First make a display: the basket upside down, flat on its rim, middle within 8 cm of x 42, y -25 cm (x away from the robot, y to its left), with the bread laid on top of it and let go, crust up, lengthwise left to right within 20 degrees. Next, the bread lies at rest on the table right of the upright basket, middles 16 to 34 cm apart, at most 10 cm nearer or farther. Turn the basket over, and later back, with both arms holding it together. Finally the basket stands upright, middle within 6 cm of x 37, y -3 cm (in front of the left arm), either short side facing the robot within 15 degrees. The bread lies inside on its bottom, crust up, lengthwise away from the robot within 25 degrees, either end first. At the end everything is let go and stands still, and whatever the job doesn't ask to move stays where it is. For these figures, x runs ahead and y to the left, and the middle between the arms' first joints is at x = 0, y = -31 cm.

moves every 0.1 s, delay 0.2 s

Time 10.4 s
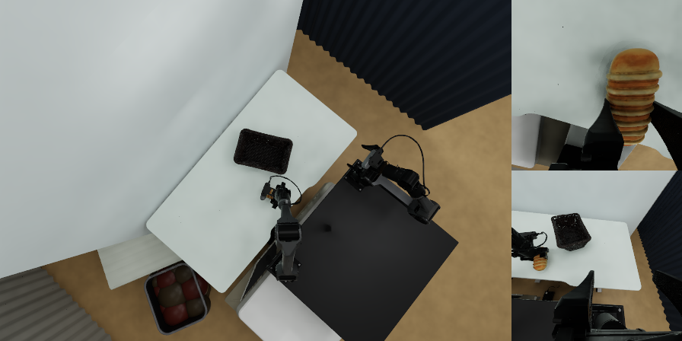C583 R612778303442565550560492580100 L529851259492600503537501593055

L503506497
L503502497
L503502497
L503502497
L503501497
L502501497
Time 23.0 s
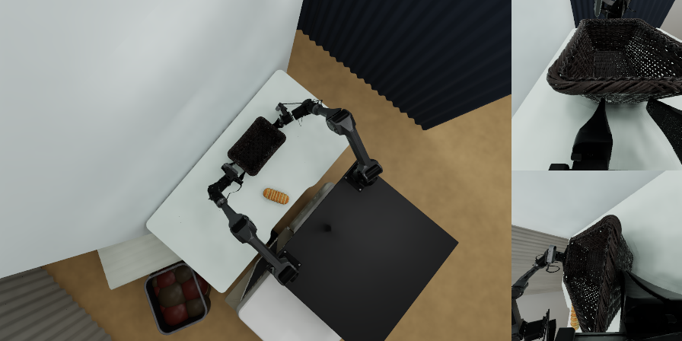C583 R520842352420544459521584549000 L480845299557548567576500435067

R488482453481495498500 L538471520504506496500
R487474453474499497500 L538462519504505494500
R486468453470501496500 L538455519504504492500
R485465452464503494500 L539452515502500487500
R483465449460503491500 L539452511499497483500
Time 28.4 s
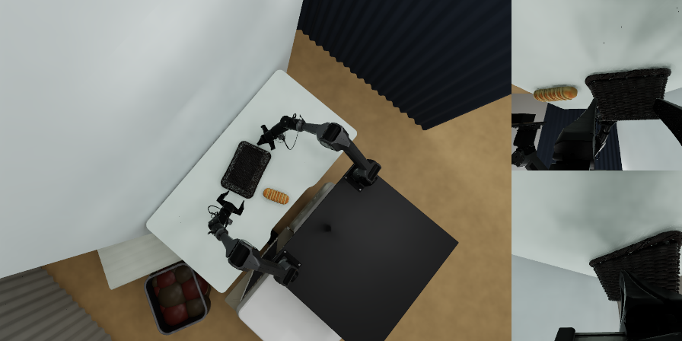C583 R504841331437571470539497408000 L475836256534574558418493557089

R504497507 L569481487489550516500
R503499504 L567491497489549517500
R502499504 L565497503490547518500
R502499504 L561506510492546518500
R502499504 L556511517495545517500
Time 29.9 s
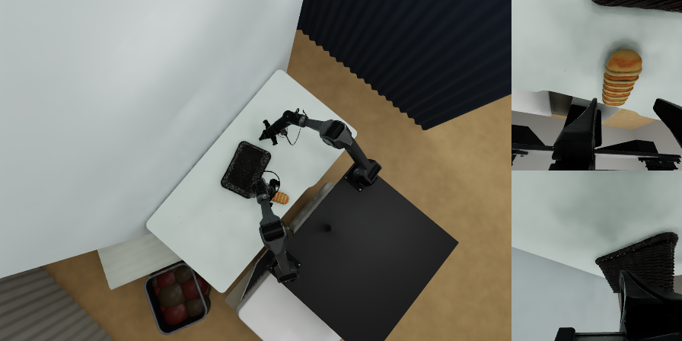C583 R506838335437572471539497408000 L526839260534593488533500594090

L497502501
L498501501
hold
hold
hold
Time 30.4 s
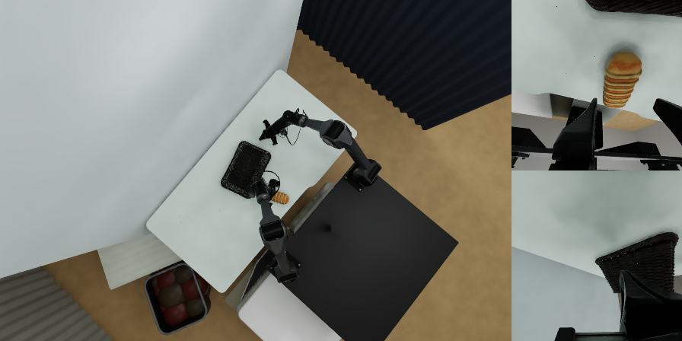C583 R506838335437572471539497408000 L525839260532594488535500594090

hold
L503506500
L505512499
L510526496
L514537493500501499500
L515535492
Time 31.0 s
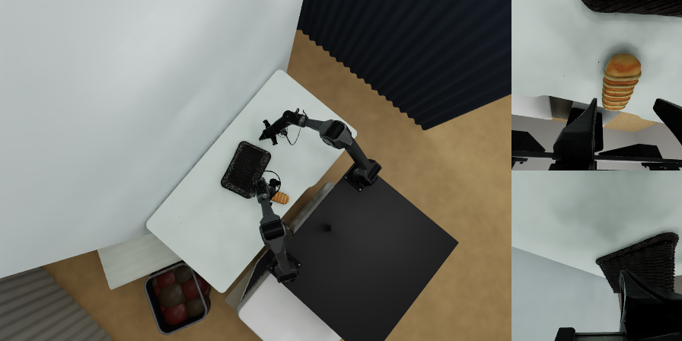C583 R506838335437572471539497408000 L526843260531594488536500593090

L513528494
L508515496499499499460
L505507498499499499460
L503502497499499499460
L503501498500498499460
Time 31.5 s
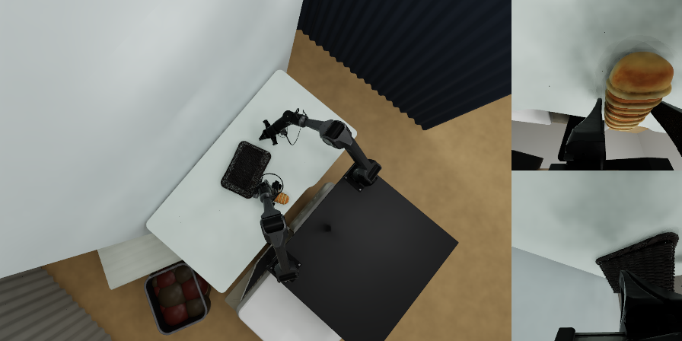C583 R506838335437572471539497408000 L530853258531594488537500593058

L503495498500498499460
L502488498499498499460
L501470502499494500460
L499454506500490500490
L490441517500477500490
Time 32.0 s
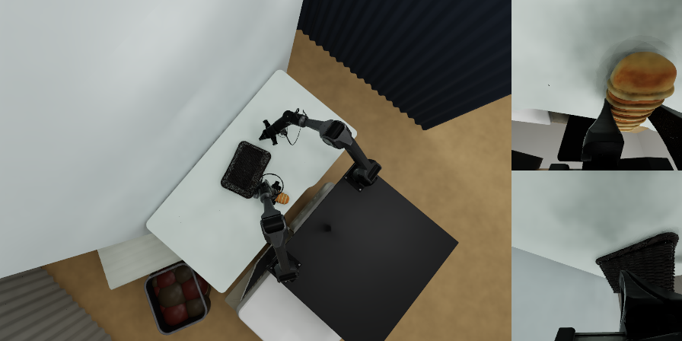C583 R506838335437572471539497408000 L530851259531594489536499593055

L480436525499467499490
L465441535499458498490
L454447540499453497490
L448456543499453497490
L445461544499454498490
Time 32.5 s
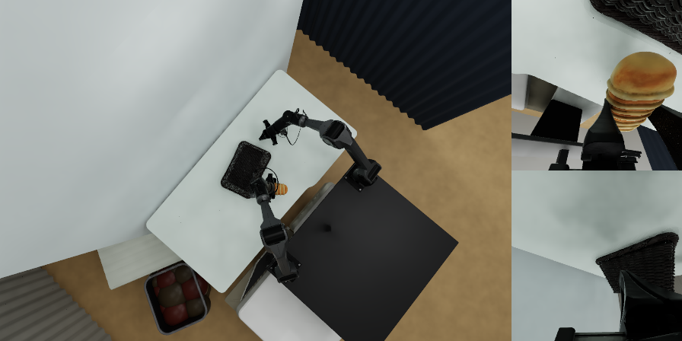C583 R506838335437572471539497408000 L520829271533595504494498600055

L444470545499456498490
L443478544499456497490
L446490537499460497490
L450498530499463497490
L466507517498474498490
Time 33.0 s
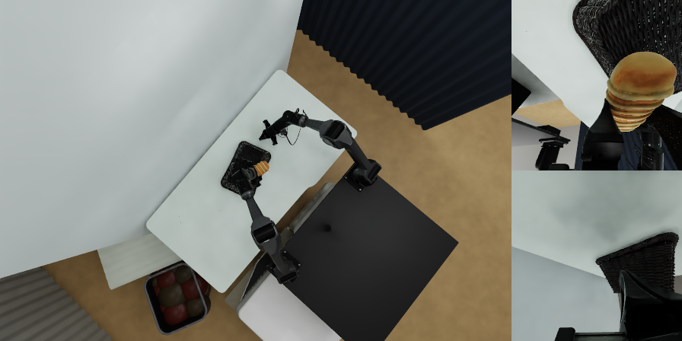C583 R506838335437572471539497408000 L496817292525594524437497578055

L480511508498484498490
L491508502499492499490
L494502501500496500490
L495498501
L495498500
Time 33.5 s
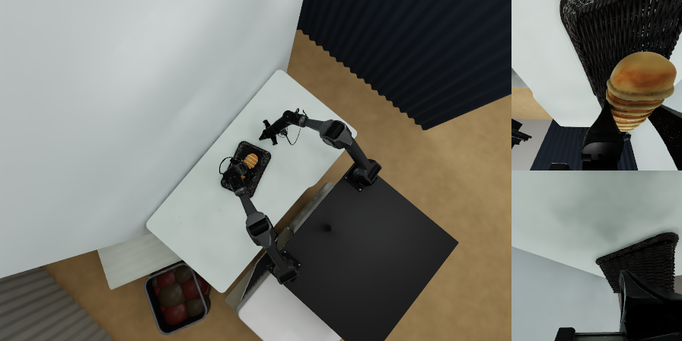C583 R506838335437572471539497408000 L489821296521594527422500563055

L495497500
L495497500
L496498500
L496498500
L498498500
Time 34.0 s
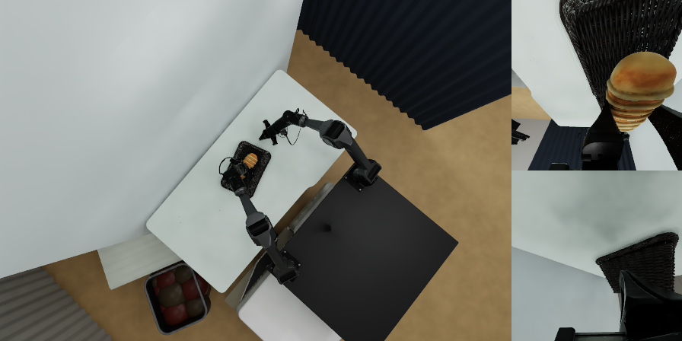C583 R506838335437572471539497408000 L488821296521594527421500562055

L499498500
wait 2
L500503500
L500506500
L500514500
L501522499
L502523499
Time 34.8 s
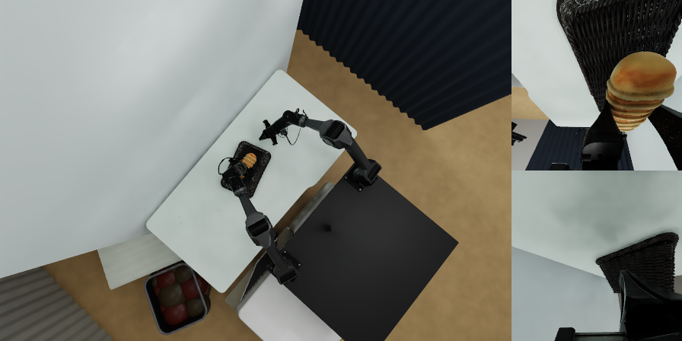C583 R506838335437572471539497408000 L487821297520594528420498560055

L503522498
L503515498499501498536
L503509498499501498536
L503505498499501498529
L503504499500501499510
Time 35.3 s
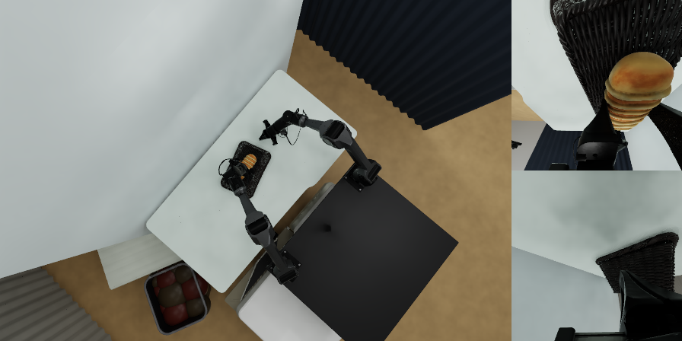C583 R506838335437572471539497408000 L486827297519594528420498560081

L502497497
L501490494
L497472489
L493456485
L494457485
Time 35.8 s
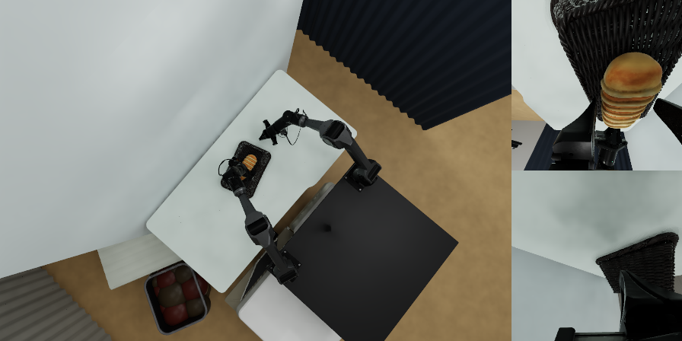C583 R506838335437572471539497408000 L486824296519594529420498560090

L495466487
L499482492
L501493495
L502498496
L501498497
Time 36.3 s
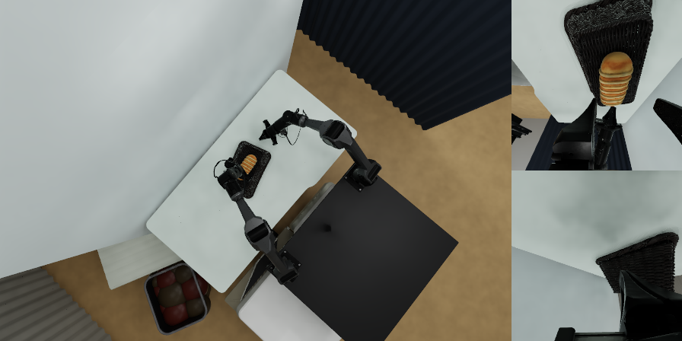C583 R506838335437572471539497408000 L483812292520594529420498560090

L501499497
L501499497
L501498498
hold
hold
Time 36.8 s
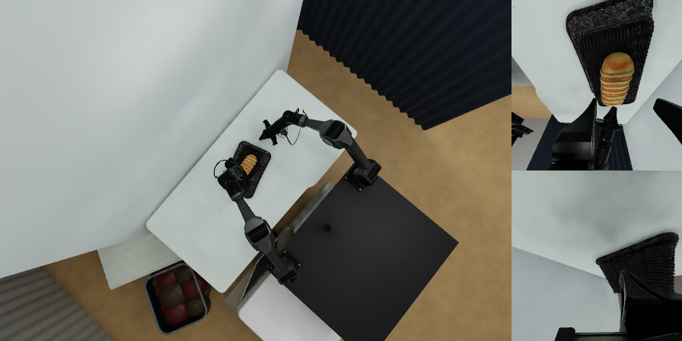C583 R506838335437572471539497408000 L483812292520594528421499561090

hold
hold
L502507503499499500500
L505515505
L511532510500496499500
L517548515500495499500
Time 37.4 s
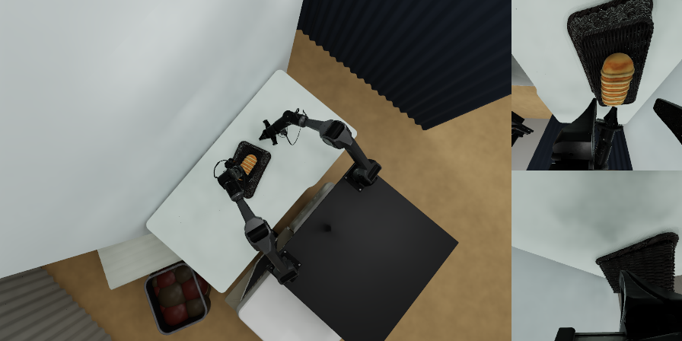C583 R506838335437572471539497408000 L484812292520594528420499560090

L516548514500495499500
L514540512500497499500
L509523508501498499460
L505513506501499499460
L505508504500499499460
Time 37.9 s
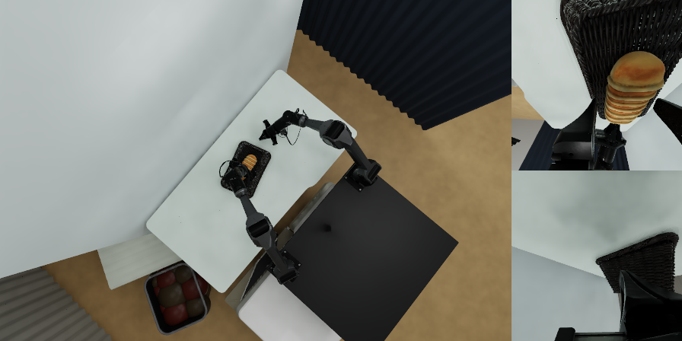C583 R506838335437572471539497408000 L488826295518594528418499557076

L505507503500499499460
L505501502500500499460
L506495502500500499460
L514484498500502499460
L521473494500503499490
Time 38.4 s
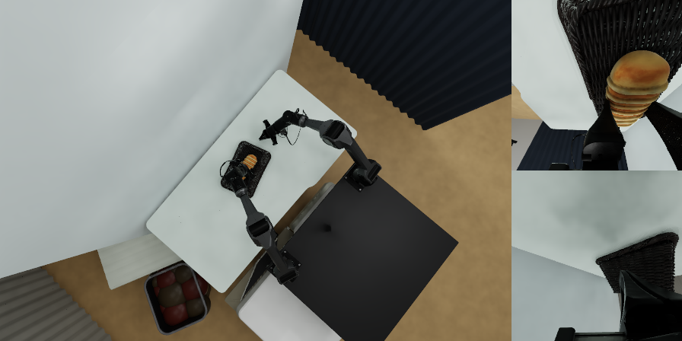C583 R506838335437572471539497408000 L488826296518594529417499556054

L539476484500507499490
L554486475500509500490
L563506470501509500490
L564519470502507500490
L557534473503504499490
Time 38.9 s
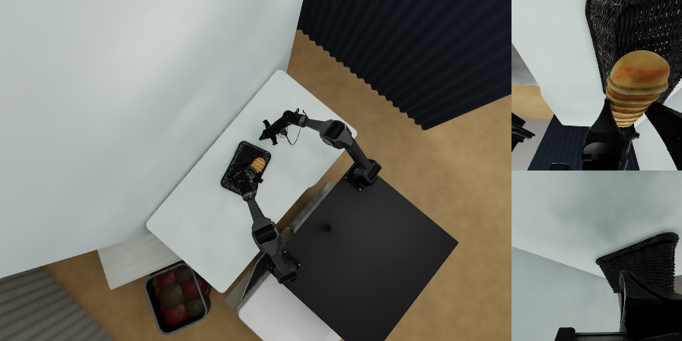C583 R506838335437572471539497408000 L504820288521594525422501562054

L550544475
L536555480502497500490
L525561483502495500490
L513557489502495501490
L505551492501496501490
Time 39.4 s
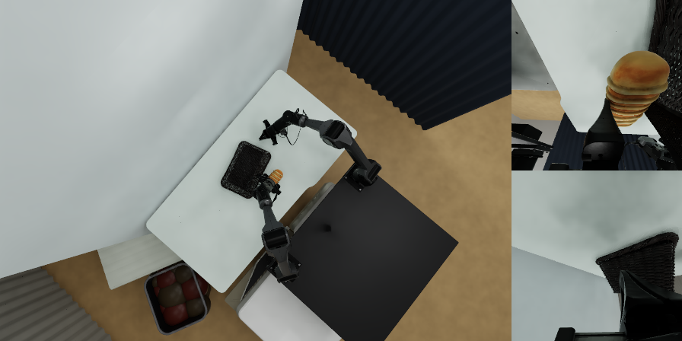C583 R506838335437572471539497408000 L524838277523594526423501563054

L501536496
L500526498
L500515498
L500509497
L500508496
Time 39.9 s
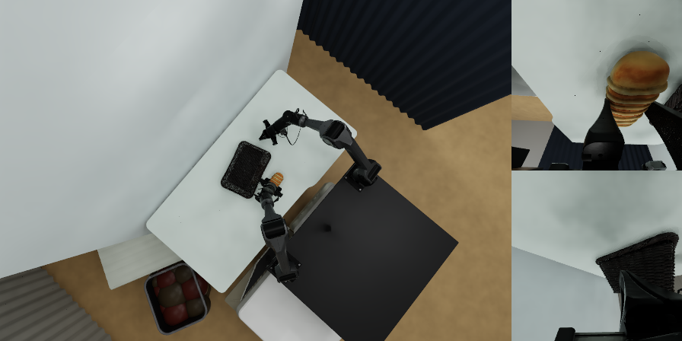C583 R506838335437572471539497408000 L525851275522593529420500560054

L500508495
L500508495
L500508495
L500507496
L500507496
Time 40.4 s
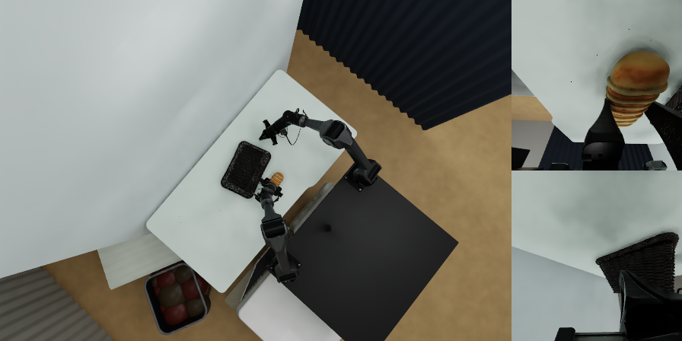C583 R506838335437572471539497408000 L525852275522593529420499560054

L500507496498500501532
R501500501501500500500 L500506496498500501532
R496506492 L500505496498500500525
R492514483 L501498499500500500506
R492516479 L500489499
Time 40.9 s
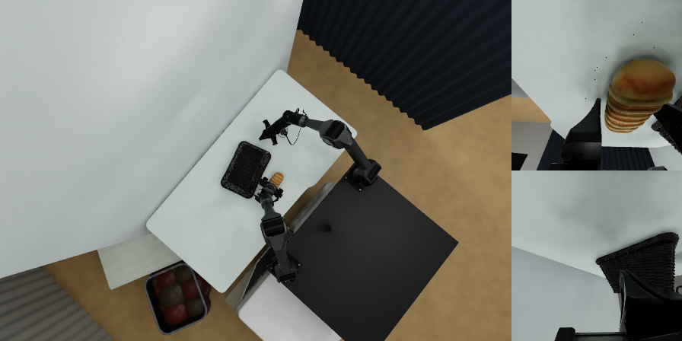C583 R506838335437572472538498408000 L525854274520594528420500560081

R493517478498500500500 L498482497
R498514484 L493466491
R501511492 L489452485
R502509496 L477448468501497497482
R502508496 L467450455501494495482
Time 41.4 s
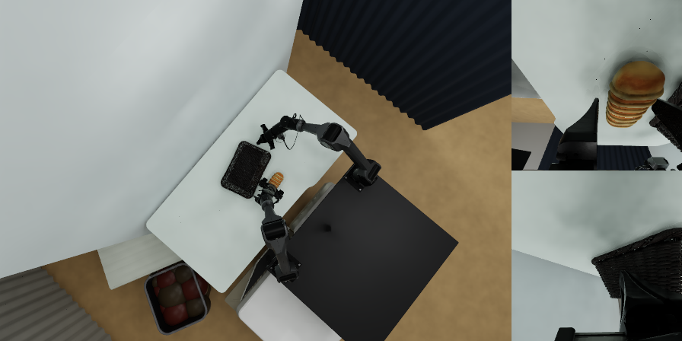C583 R503841330435571472538499408000 L524846271520594528420499560084

R503508496 L453463450502491491491
R502507496 L444473452503491488500
R502506496 L434484465509492488500
R501504497 L429491477513492489500
R501502498 L426501499519495492500
